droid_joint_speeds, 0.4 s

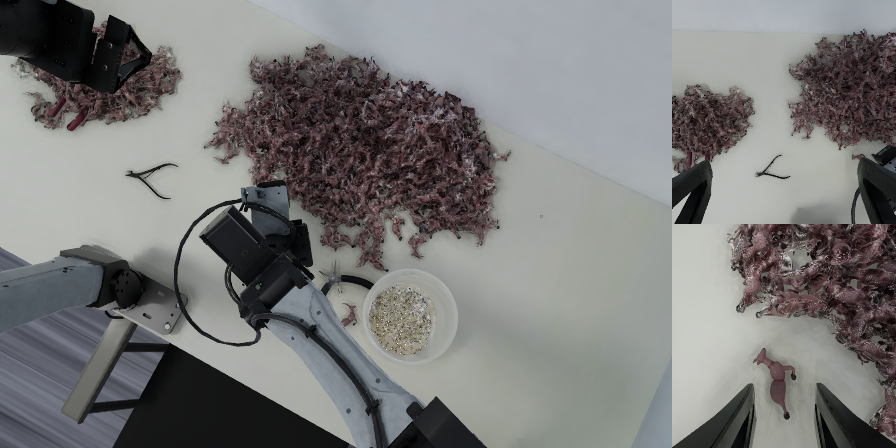R joints 71 122 84 -31 16 32, 197 129 30, 38 26 -89, 58 -81 2, 40. L joints 12 78 99 -85 7 11, 278 348 314, 47 -2 -88, 0 -100 2, 98. Camera 152 6 753, 13 6 -99, 45 -89 0

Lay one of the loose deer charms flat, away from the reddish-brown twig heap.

[-0.01, 0.04, 0.01, 0.02, 0.00, -0.01, 0.58, 0.00, 0.00, 0.00, 0.00, 0.00, 0.00, 0.00]
